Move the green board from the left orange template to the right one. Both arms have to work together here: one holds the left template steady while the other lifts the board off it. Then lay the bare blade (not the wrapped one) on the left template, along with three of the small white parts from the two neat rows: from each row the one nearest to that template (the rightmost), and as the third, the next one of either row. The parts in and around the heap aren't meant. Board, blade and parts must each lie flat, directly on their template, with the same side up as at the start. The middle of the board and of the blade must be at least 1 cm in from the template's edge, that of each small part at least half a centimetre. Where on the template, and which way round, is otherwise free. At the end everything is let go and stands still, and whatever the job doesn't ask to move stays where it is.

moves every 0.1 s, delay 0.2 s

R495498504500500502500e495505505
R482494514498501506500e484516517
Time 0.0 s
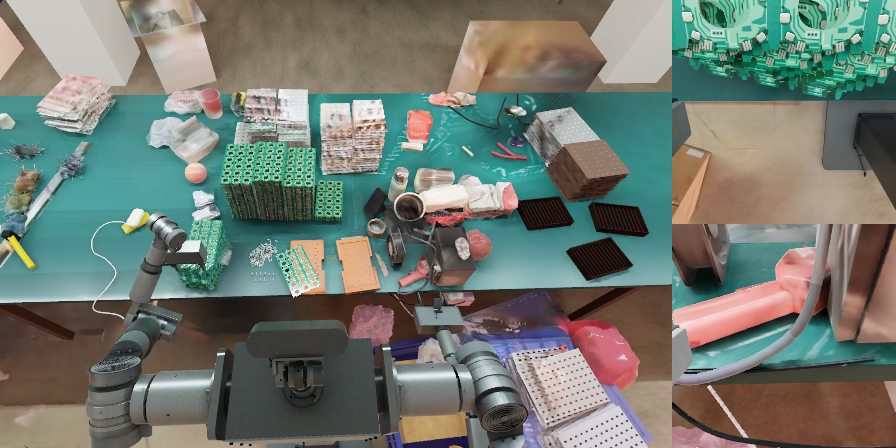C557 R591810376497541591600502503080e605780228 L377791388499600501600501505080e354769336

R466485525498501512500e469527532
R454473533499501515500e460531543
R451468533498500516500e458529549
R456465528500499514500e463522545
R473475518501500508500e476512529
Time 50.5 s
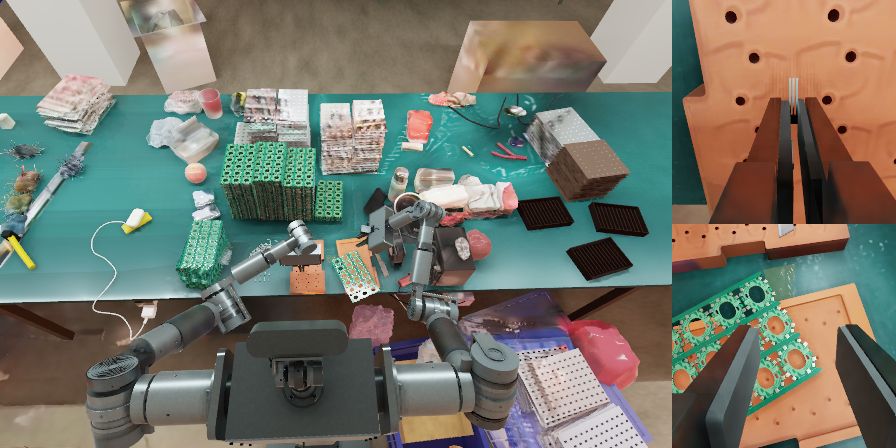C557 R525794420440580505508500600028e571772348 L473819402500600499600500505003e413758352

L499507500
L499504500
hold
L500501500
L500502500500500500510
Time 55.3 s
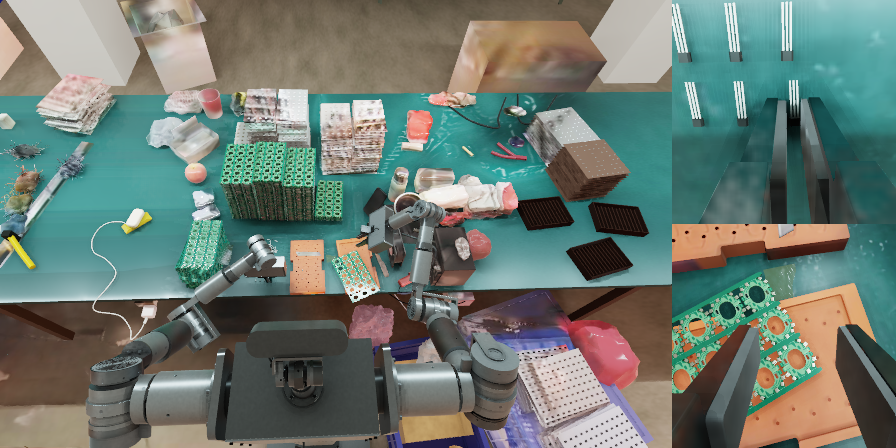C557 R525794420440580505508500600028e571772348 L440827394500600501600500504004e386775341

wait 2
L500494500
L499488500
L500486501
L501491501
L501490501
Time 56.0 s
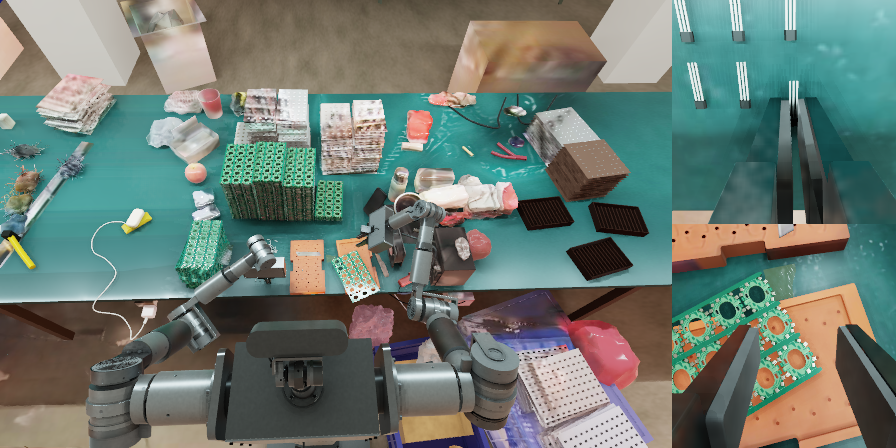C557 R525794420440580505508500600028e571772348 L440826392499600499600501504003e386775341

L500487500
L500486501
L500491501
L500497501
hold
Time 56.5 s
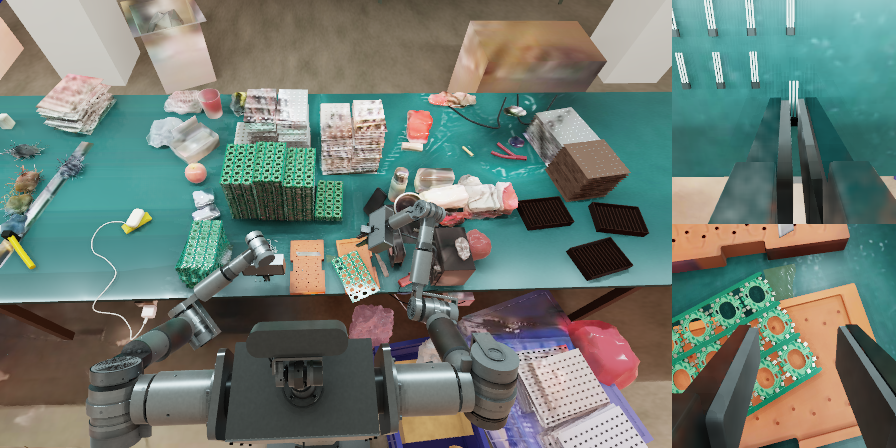C557 R525794420440580505508500600028e571772348 L440820392500600500600500504003e388773343

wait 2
L522501497e516497503
L567503486499499500500e548491506
L598499476499499500500e571484506
L583494479e560484503
L539494490e528491501
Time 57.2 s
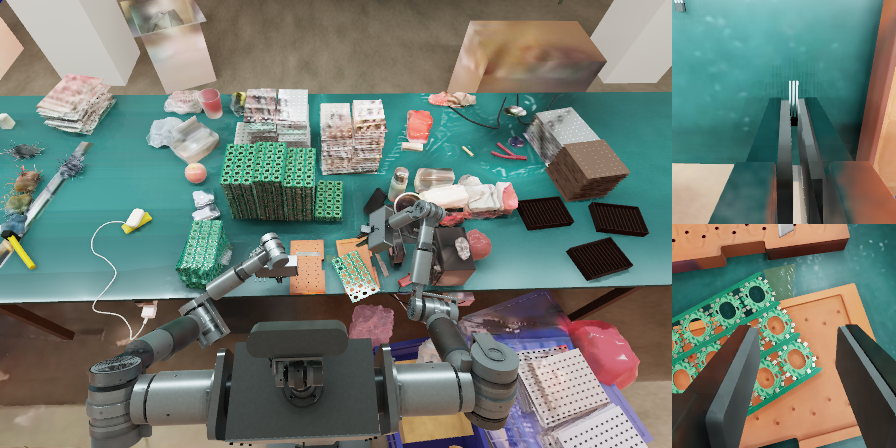C557 R525794420440580505508500600028e571772348 L463821388499600498600501507003e398771344

L509498498
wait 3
L499503500
L499506500
L499507500
L499506500
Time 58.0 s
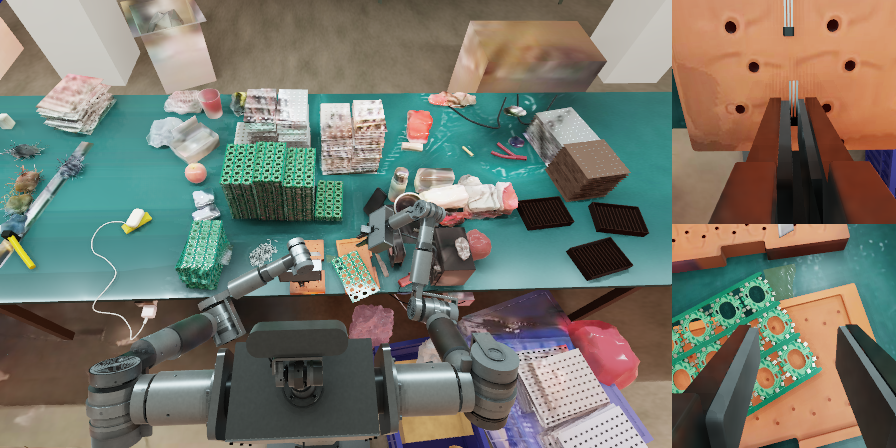C557 R525794420440580505508500600028e571772348 L473819386500600499600500505003e410767346

L499503500
L499502500
hold
L499501499501500500510e502504496
L500501499501500500510e502504496
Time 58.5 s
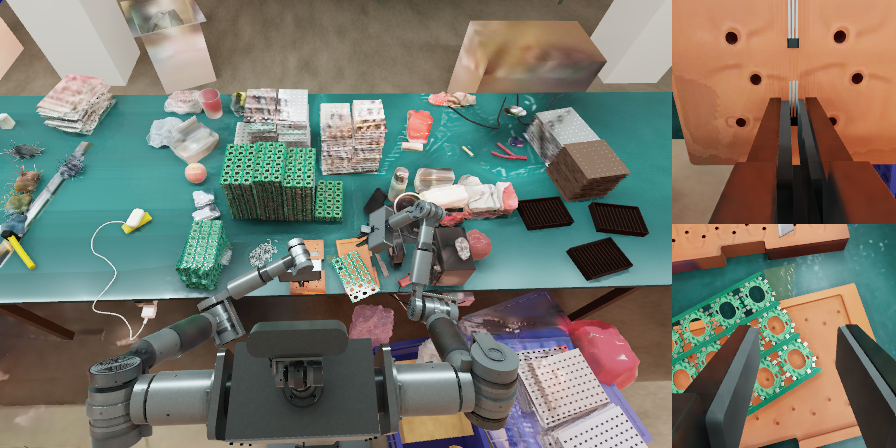C557 R525794420440580505508500600028e571772348 L473821387500600500600500506003e410768345

L501501498
hold
hold
hold
L500495500
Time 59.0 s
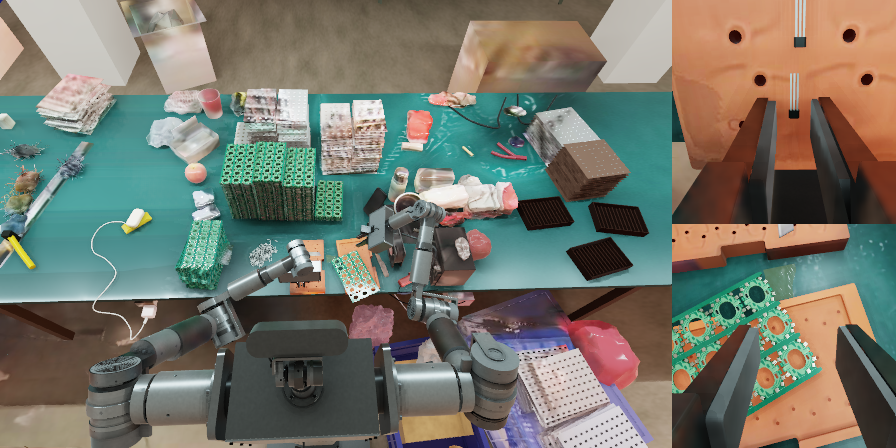C557 R525794420440580505508500600028e571772348 L473822387500600500600500506012e410769345

L500491500
L501489501
L501488501
L500492501
L500497500
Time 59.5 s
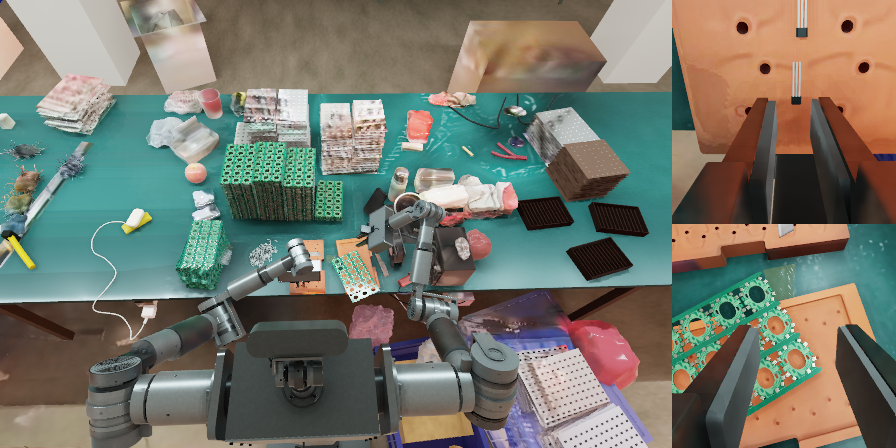C557 R525794420440580505508500600028e571772348 L472818386499600500600501505012e410768345

hold
hold
hold
L486490505e492498504
L455467516499499500500e473493512
L432449523e460489517
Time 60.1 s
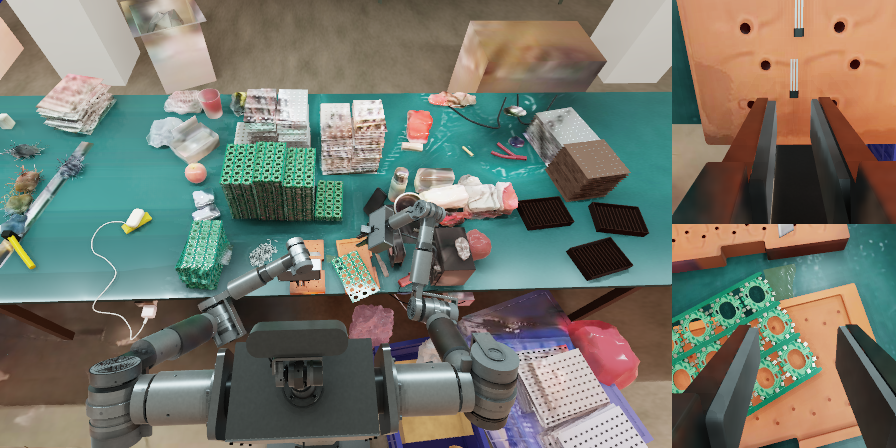C557 R525794420440580505508500600028e571772348 L471816386500600499600500505012e408767346

L443456520502500500500e466489514
L474480511e483495506
L494496503
hold
hold
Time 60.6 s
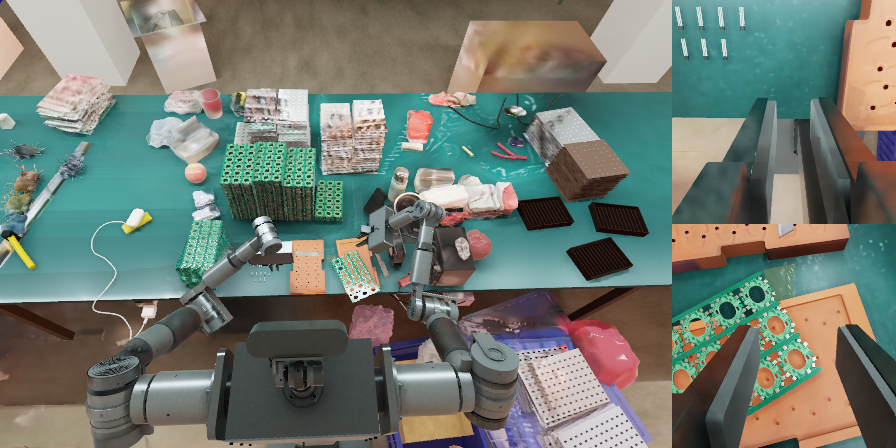C557 R525794420440580505508500600028e571772348 L449799393500600500600500506012e397764351

hold
hold
hold
hold
hold
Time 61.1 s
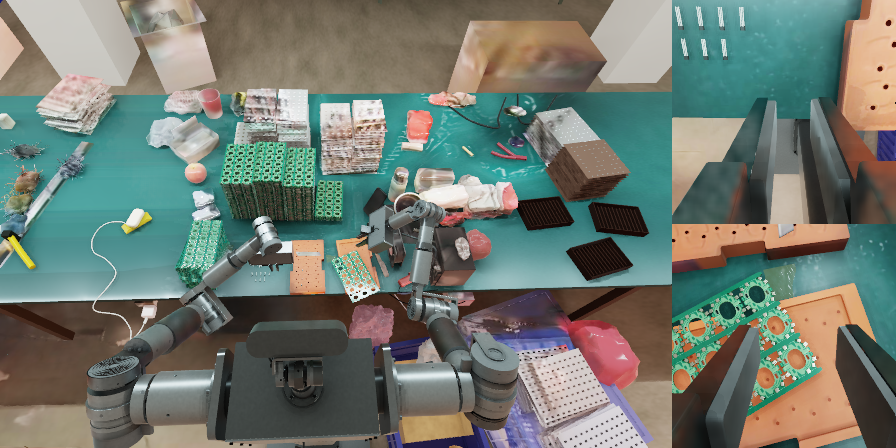C557 R525794420440580505508500600028e571772348 L449799393500600500600500506012e397764351

hold
hold
hold
hold
hold
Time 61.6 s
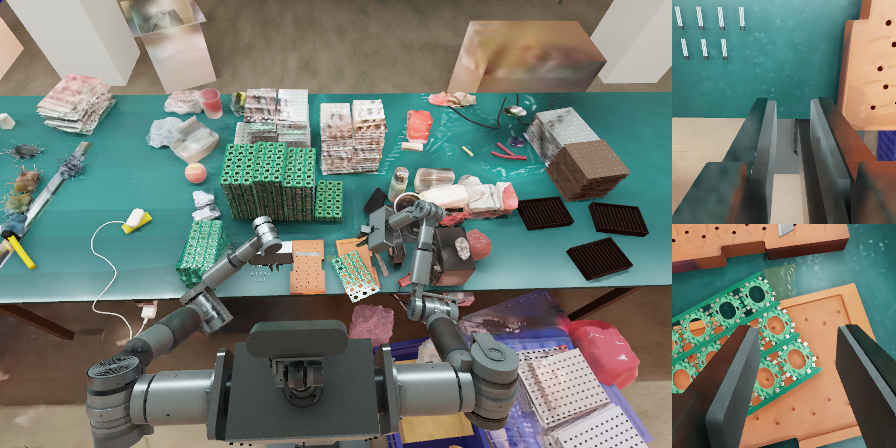C557 R525794420440580505508500600028e571772348 L449799393500600500600500506012e397764351

hold
hold
hold
hold
hold
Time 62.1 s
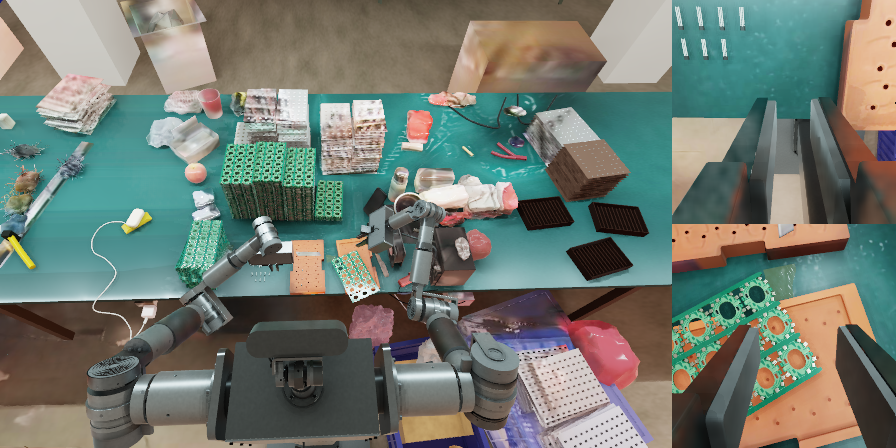C557 R525794420440580505508500600028e571772348 L449799393500600500600500506012e397764351

done
